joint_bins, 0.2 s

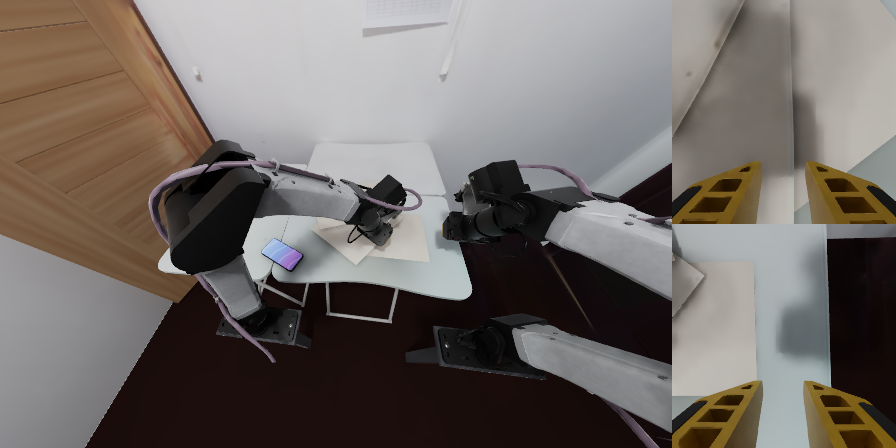R joints 14 65 42 -42 8 14, 259 -232 115, 45 -2 -89, -3 -100 1, 26. L joints -50 103 64 -25 -5 -10, 276 -30 60, 35 -27 -90, -63 -78 -1, 27. Camera -60 31 554, 59 12 -80, 12 -99 -6

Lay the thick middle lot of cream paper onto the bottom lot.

117 128 142 109 124 118 70 128 133 126 136 128 128 71
